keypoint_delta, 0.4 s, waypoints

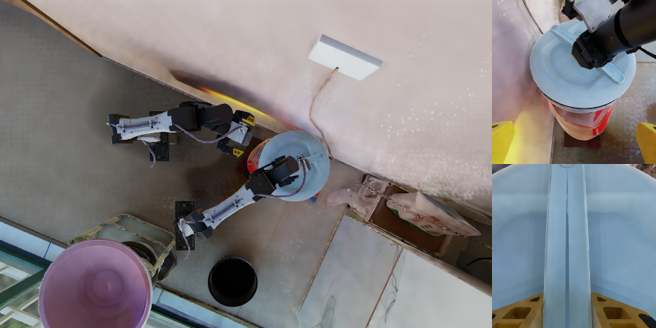R 185 1459 -30, 55 82 19, 37 -3 -93, 26. L 11 1330 72, 74 59 -32, -39 -1 -92, 93. Camera 1997, 1 100 -1, 100 -1 0

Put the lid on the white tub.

R495515498504500483486503532 L500500500498500496502500504
